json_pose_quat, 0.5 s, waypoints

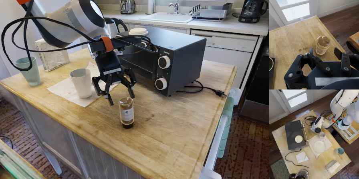R 352 -286 85, -35 -62 -70, -87 49 0, 72. Camera 14 -558 405, 70 46 -54, 53 -85 -4
{"arm": {"position": [0.352, -0.286, 0.085], "rotation": [0.334, 0.464, -0.798, 0.192], "gripper": 0.072}}

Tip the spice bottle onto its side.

{"arm": {"position": [0.341, -0.308, 0.056], "rotation": [0.331, 0.465, -0.799, 0.190], "gripper": 0.032}}
